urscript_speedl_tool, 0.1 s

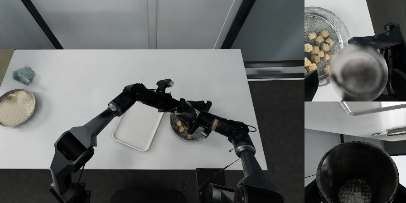R 123 726 286, -77 35 53, -60 -12 -79, 75. L 104 718 289, 77 63 -5, 59 -75 -31, 93. Camera 926, -1 91 41, 100 1 0

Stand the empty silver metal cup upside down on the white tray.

speedl(in_tool([0.000, 0.000, 0.000, 0.00, 0.00, 0.00]), a=5) # right
rq_move(170) # right
speedl(in_tool([-0.003, 0.004, 0.029, 0.00, 0.00, 0.00]), a=5) # left
rq_move(14) # left
